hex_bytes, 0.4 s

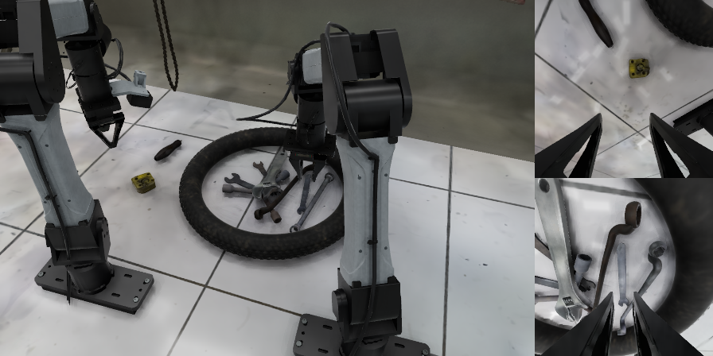R 84 589 684, 0 100 -2, 98 0 -19, 26. L -329 505 717, 0 100 -1, 48 0 -88, 64. Camera 641, 0 66 75, 100 0 0

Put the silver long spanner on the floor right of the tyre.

80E7FB89B80180A829BA68008008008008008005A1
